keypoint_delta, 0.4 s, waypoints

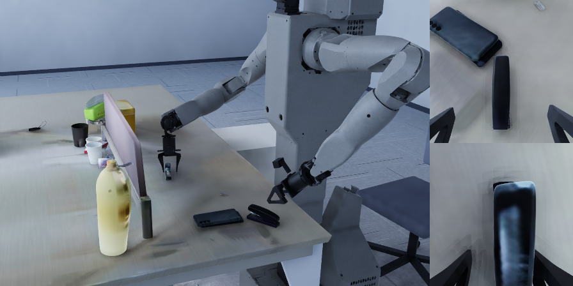R -200 866 2025, 4 95 -32, -100 1 -8, 55. L 215 767 1564, -61 68 42, 57 0 82, 89. Camera 887, 0 34 94, 100 0 0

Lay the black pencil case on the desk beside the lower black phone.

R502458491506504515499500494 L499499499500500503495499495
